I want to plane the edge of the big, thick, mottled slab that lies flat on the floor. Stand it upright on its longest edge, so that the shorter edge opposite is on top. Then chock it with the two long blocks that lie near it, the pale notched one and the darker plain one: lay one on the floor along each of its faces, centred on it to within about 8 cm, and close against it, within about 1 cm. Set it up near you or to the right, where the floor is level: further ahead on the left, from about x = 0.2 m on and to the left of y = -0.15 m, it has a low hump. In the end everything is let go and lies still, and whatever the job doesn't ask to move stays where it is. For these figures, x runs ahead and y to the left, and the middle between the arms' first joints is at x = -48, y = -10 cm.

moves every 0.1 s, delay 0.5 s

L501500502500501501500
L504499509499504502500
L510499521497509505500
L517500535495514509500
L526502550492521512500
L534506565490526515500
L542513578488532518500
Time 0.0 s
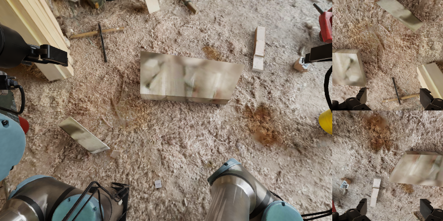C566 R591590319502587550400500505088 L421595323499589545400497504088

L550522590486537520500
L557534600484542521500
L564547607482545521500
L551541583486536516500
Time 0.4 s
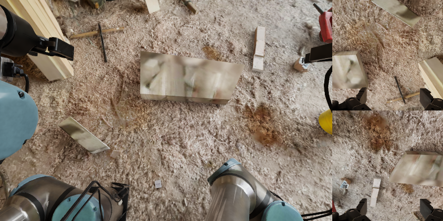C566 R591590319502587550400500505088 L425595330498591542401491514088

L555553585485537516500
L559565586484540516500
L566582592482544517500
L553569573485535513500
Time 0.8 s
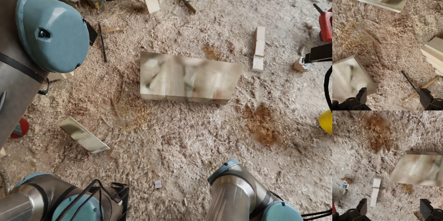C566 R591590319502587550400500505088 L435599351494595532412480543088

L556582572484537513500
L556592568483538513500
L544575552486530510500
L547587551485532510500
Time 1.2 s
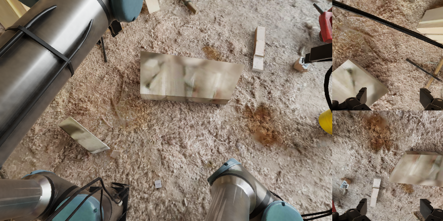C566 R591590319502587550400500505088 L449611373489597522434477572088

L546594548484533509500
L547602546483534509500
L545605541483534508500
L540598534484530507500
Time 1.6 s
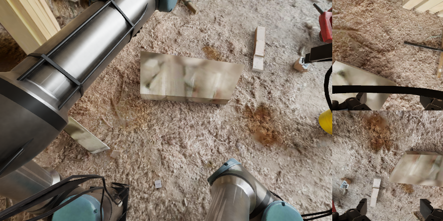C566 R591590319502587550400500505088 L462630391484598513463482591088

L532584526487525506500
L523564517490519504500
L515542510494512503500
L508525505496507502500
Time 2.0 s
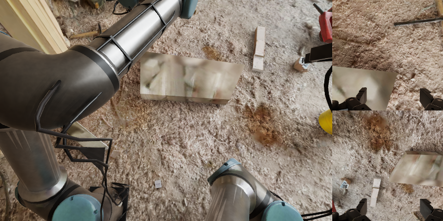C566 R591590319502587550400500505088 L473651403479598505490493599088

L504513503498504501500
L502507502
L501504501
L501502500
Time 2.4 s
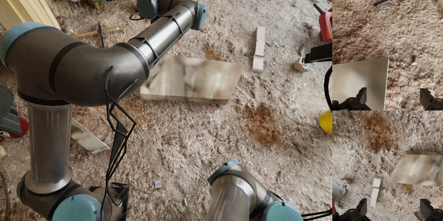C566 R591590319502587550400500505088 L481672410475597499512504599088

hold
hold
R501501502500499500500
R504503508498495499500
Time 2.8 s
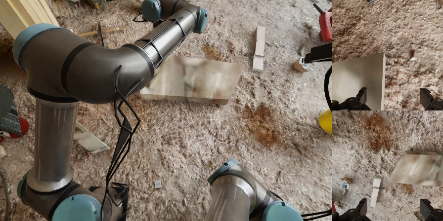C566 R591590319502587550400500505088 L482676411473596498516507598088

R509506519496490498500
R514512532493483496500
R518519547491476495500
R521530562489470493500
R520542576487464493500
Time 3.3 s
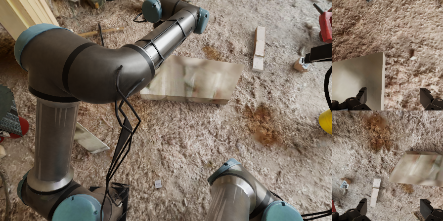C566 R591590319502587550400500505088 L482677411473596498517507598088

R517557589486458492500
R511572599485454491500
R506561579488463493500
R498573584488461493500
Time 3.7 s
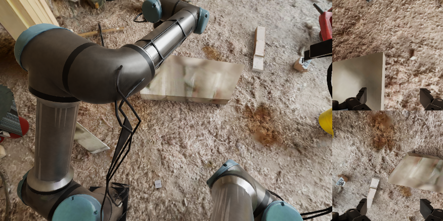C566 R594592325499589546400502492088 L482677411473596498517507598088

R489587587487459494500
R489572569490467495500
R480587574489463495500
R472600574489461495500
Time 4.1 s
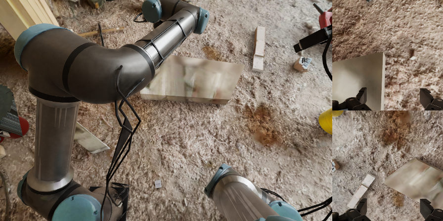C566 R598604345492594534408506461088 L482677411473596498517507598088

R475582559491469496500
R468594559491466496500
R463600556490466496500
R458606553490464497500
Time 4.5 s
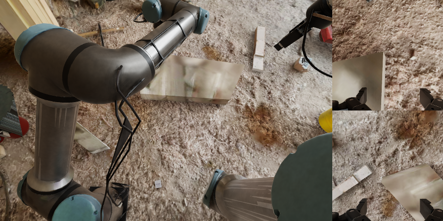C566 R597622364488597521426505433088 L482677411473596498517507598088

R465584540492472498500
R466580533493474498500
R470569526494479498500
R475555519496483499500
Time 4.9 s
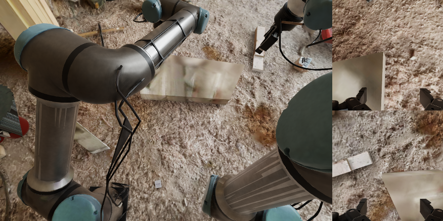C566 R590643380488599509448501415088 L482677411473596498517507598088

R482539513497488499500
R489524508498493500500
R494513504499496500500
R497506502
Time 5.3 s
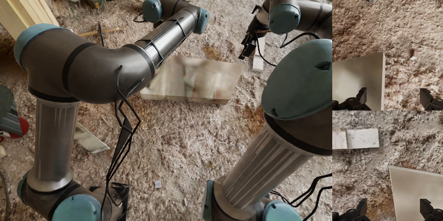C566 R581665390489599499471496404088 L482677411473596498517507598088

R499503501
hold
hold
hold
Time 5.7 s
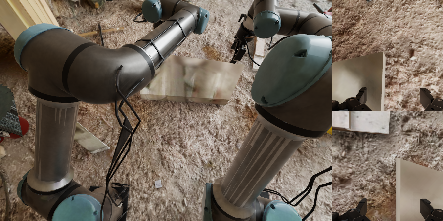C566 R576676394490599495482493402088 L482677411473596498517507598088

hold
hold
R500501500500500500460 L500502500500500500460
R500503501500500500460 L500503500500499500460
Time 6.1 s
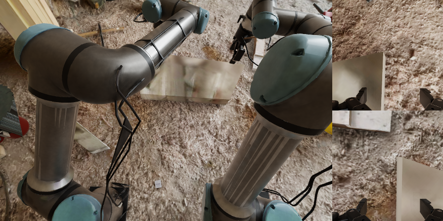C566 R576677394490599494483493402088 L482677411473596498517507598088

R500504501500500500460 L500505499500499500460
R500505501 L500506499
R501506500500500500460 L500508499500499500460
R501506500500500500460 L500508499500499500460
R500509499500500500460 L500511498500499500460
R500511498500500500460 L500513498500500500460
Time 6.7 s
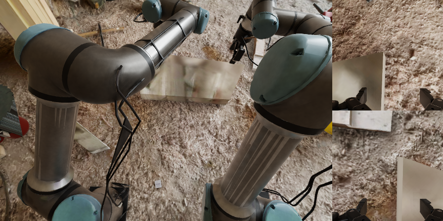C566 R576677394490599495483493402082 L482677411473596498516507598084

R500516498500500500461 L500518498500500500460
R500519498500500500475 L500521498500500500466
R500522497500500500488 L500524498500500500480
R500524497500500500493 L500526498500500500491
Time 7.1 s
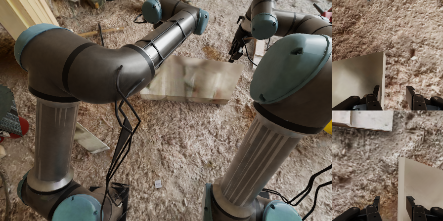C566 R576678395490599495483493402043 L482678411473596498516507599046

R500525497 L501527498500500500494
R500521498 L501522498
R500515497 L500517497
R500510495 L500512496
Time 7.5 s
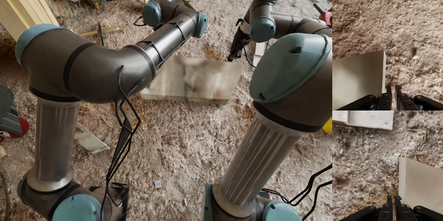C566 R576681394490599495483493402005 L482681411474596498516506599008

R499506494 L500507495
R499503493 L500505494
R499500493 L500501494
R500497493 L500498494
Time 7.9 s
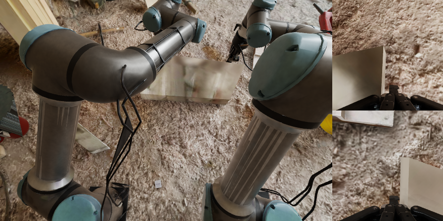C566 R576687394490599495483494402000 L482686410474596498516506599000

R500495493 L500496494
R500495493 L499496493
R499495491 L499495492
R499495490 L499495491
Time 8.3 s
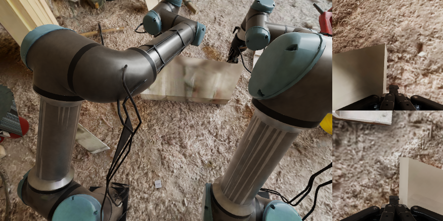C566 R576689393490599495483493402000 L482689409473596498516507599000

R498494489 L499495490
R498494488 L498495489
R497495484 L497496485
R496495481 L496497482
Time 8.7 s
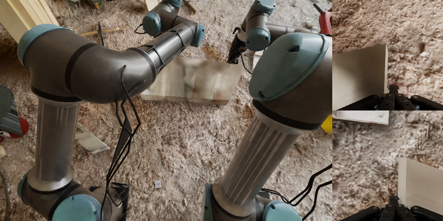C566 R575688392490599495483493402000 L482688408474596498516506599000

R497497484 L497498485
R496497482 L497498483
R496497480 L497498481
R496498481 L497499482
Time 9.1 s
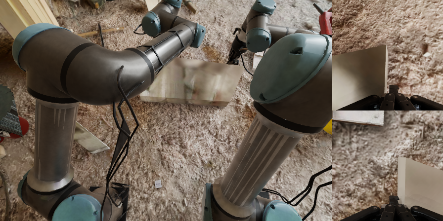C566 R575687390490599495483494402000 L481687406474596498516506599000

R496498479 L496499480
R496498477 L496498479
R496498479 L496499480
R496497478 L496498479
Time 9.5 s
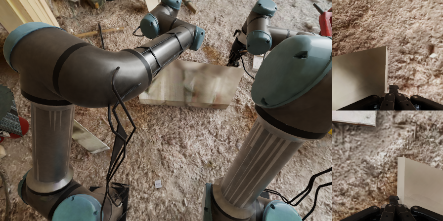C566 R574686386490599495483494402000 L481686402474596498516506599000

R495498477 L496498479
R496498479 L496499480
R495498478 L496499479
R495497477 L496498479
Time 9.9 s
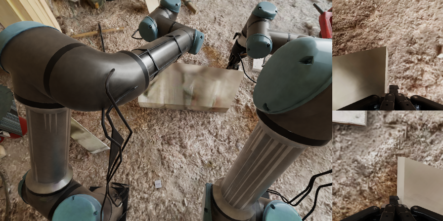C566 R573686381490599495483494402000 L480686398474596498516506599000

R496498479 L496499480
R495497478 L496499479
R495497477 L496498479
R496498479 L496498481
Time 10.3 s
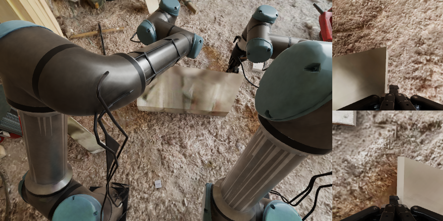C566 R572686377490599495483494402000 L479685393474596498516506599000

R496498478 L496498480
R496498477 L496498479
R496498479 L496499480
R495498478 L496499479
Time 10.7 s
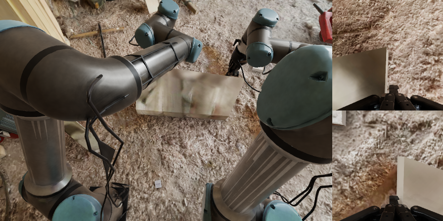C566 R571685372490599495483494402000 L478685388474596498516506599000

R495498477 L496499478
R495498478 L496499480
R495498477 L496499479
R495498477 L496499479
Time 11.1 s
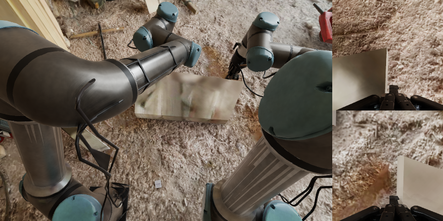C566 R570685367490599495483494402000 L477684384474596498516506599000

R496498479 L496499480
R497496486 L497497487
R499494492 L499495493
R500489497 L500489498
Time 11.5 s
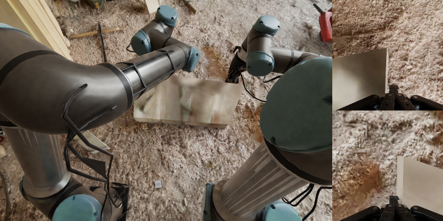C566 R569684362490599495483494402000 L476684379474596498516506599000

R500484499 L500484500
R501479500 L501479501
R501476502 L501476502
R501475502 L501475503
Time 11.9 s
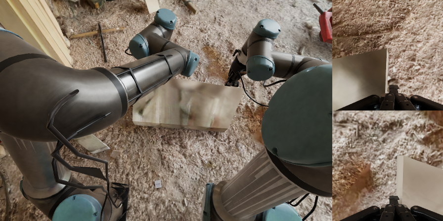C566 R569684358490599495483494402000 L475684375474596498516506599000

R501474502 L501475503
R501478501 L501478502
R501483501 L500484502
R500489500 L500490501
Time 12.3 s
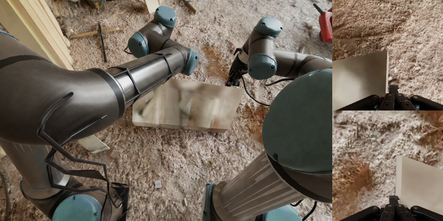C566 R568681358490599495483493402000 L475681375473596498516507599000

R500493500 L500494501
R500496500 L500497501
R500497500 L500498501
R500498500
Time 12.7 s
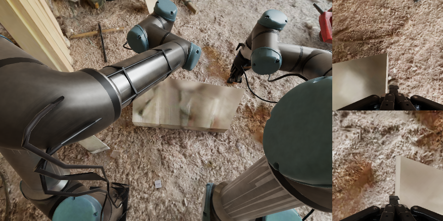C566 R569675358490599495483493402000 L475675375473596498516507599000

hold
hold
hold
hold
